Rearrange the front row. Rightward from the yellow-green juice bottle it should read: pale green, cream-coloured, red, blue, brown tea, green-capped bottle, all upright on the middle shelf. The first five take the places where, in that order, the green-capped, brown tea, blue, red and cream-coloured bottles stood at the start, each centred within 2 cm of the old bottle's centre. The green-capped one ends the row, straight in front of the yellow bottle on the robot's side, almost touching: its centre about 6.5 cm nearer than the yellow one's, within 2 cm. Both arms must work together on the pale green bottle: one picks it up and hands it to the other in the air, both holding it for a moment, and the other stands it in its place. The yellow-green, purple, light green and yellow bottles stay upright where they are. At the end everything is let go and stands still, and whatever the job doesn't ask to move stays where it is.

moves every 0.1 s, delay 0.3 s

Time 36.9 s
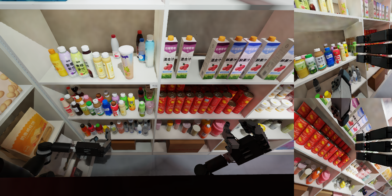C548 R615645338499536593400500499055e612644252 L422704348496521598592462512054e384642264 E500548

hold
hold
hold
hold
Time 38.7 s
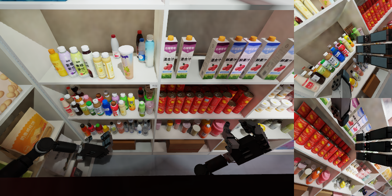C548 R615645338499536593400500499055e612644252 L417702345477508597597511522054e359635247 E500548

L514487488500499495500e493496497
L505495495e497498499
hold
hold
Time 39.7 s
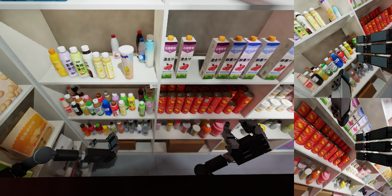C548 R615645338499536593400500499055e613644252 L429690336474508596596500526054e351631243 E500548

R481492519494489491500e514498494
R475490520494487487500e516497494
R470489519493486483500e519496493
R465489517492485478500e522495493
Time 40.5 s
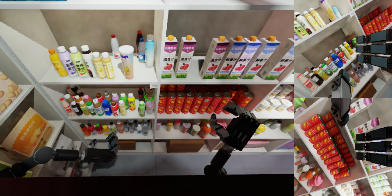C548 R596639351488554583412532466055e625642247 L429690336474508596596500526054e351631243 E500548

R461505494498492459500e526489492
R467508491501494457500e526488493
R475511490503496455500e526487494
R482512489506498455500e525486494
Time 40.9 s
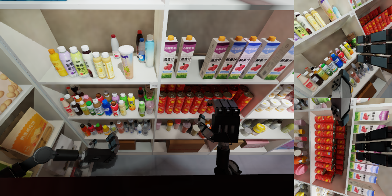C548 R578637352507561579446569452055e635638245 L429690336474508596596500526054e351631243 E500549

R489512490509500456500e523487496
R496510492511501459500e521487497
R501508494512502461500e520487497
R505505496513502464500e518488498
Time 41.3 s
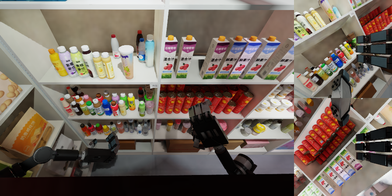C548 R568641347539539583503590457055e646633242 L429690336474508596596500526054e351631243 E500549

R507502497512502469500e516488498
R508499498512503474500e513490499
R506498499510502479500e510492499
R505498500507501485500e507494499
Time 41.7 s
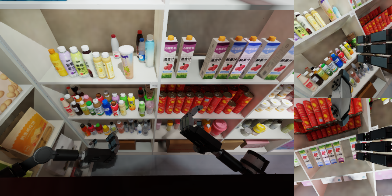C548 R569643345552496585551582473055e653628241 L429690336474508596596500526054e351631243 E500549

R504498500504501492500e504497500
R501500500502501497500e501499500
hold
hold
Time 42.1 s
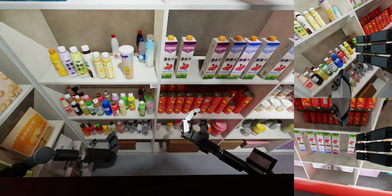C548 R571642345550471582571568481055e657624241 L429690336474508596596500526054e351631243 E500549

hold
hold
R499501499e501500500
R496503498499499500500e499501500
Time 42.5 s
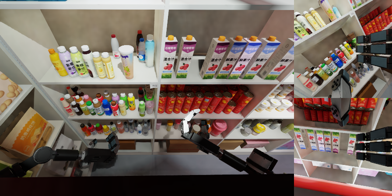C548 R571642345550468581572567482055e658624241 L429690336474508596596500526054e351631243 E500549

R493505498498497501500e497502500
R489507496498497500500e495504500
R484509494498496500500e493506500
R480513493497495500500e492507501
R477514492496494500500e490508501
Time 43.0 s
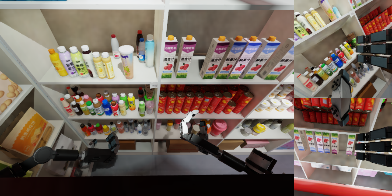C548 R569644344548471583572567482055e657625241 L429690336474508596596500526054e351631243 E500549

R474516491496493500500e489509501
R472518490495492500500e487510502
R469520489494492499500e486510502
R467522487495491498500e485511502
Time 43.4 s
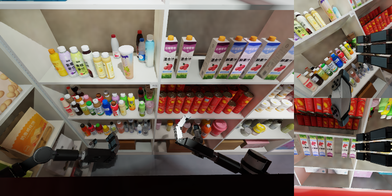C548 R560650341541476588573566484055e653628241 L429690336474508596596500526054e351631243 E500549

R466523486494491497500e484511503
R464525485493491496500e483511503
R465525485493491496500e481511504
R465526485493491495500e480511505
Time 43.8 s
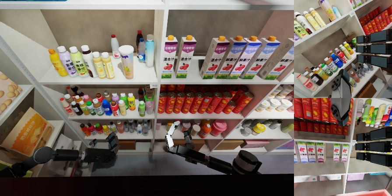C548 R547660335529484594576563487055e647632242 L429690336474508596596500526054e351631243 E500549

R465527485493491494500e479511505
R466527486493492493500e478511506
R468527486493493493500e478510506
R471526488494493491500e478509507
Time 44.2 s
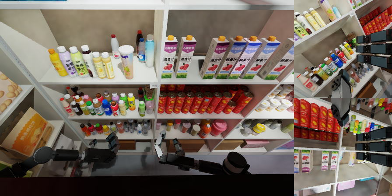C548 R532671328515495599582556490055e639636244 L429690336474508596596500526054e351631243 E500549

R473525490494494491500e478509507
R475523492495495490500e477508507
R478522494495496489500e477507508
R481519498496498489500e477506508
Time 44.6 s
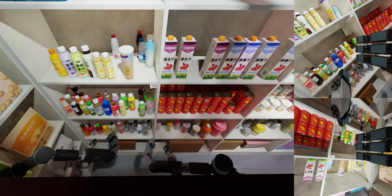C548 R519684322504506600589545493055e630640246 L429690336474508596596500526054e351631243 E500548

R485517500496499489500e478505508
R486514503498500489500e477505508
R489510506499502490500e478504508
R490506509499503490500e479503509
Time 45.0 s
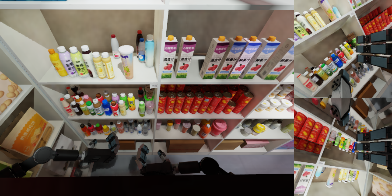C548 R511694320502514599595529494055e620643249 L429690336474508596596500526054e351631243 E500548

R492503511500503491500e479502509
R494500513502504491500e480501508
R495497513501505492500e481501508
R495493515502505493500e482500508
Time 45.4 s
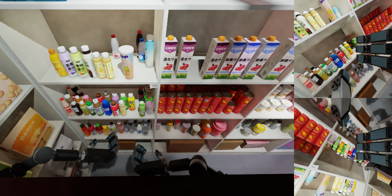C548 R506698322508517598598514490055e611645253 L429690336474508596596500526054e351631243 E500548

R496492515503505494500e484500507
R497490514503506495500e485500506
R498489513503506496500e486499505
R497488512503505497500e488499505
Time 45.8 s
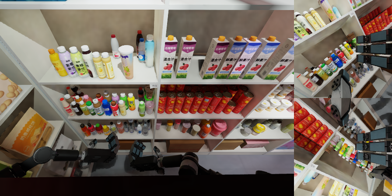C548 R505697328518514597598503482055e603645256 L429690336474508596596500526054e351631243 E500548

R498489511503505497500e490499505
R498490509503504498500e491499504
R498492507502503499500e493499503
R499494505501502499500e495500502
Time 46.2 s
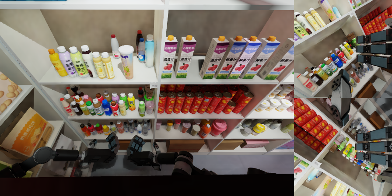C548 R504693333527510596596498473055e598645258 L429690336474508596596500526054e351631243 E500548

R500496503e497500501
Re499500500
hold
hold
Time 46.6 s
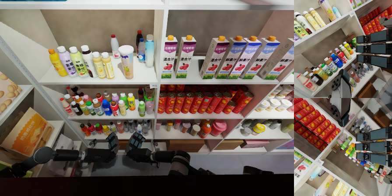C548 R504690336531507595595497469055e595644259 L429690336474508596596500526054e351631243 E500548

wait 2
B505498502
B510498503
B515497505
B518497506
B519497506
B519497507
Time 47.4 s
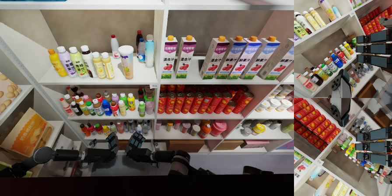C547 R503689332531507595595496470055e595644257 L429690332473508596596500527054e351630239 E500548

B519497507
B519497507
B519497507
B519497507
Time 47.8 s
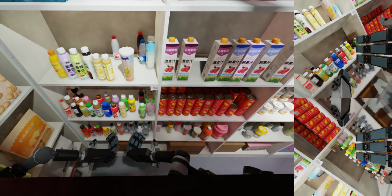C548 R504694340532507595595496469055e595648263 L430694340474508596597500526054e351635248 E500548

B519497507
B519497507
B519497507
B519497507
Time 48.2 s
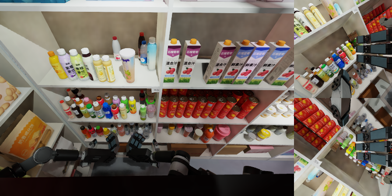C547 R502690340531507595595496469055e593645264 L427691340474508596597500526054e349631248 E500548

B519497507
B519497507
B519497507
B519497507
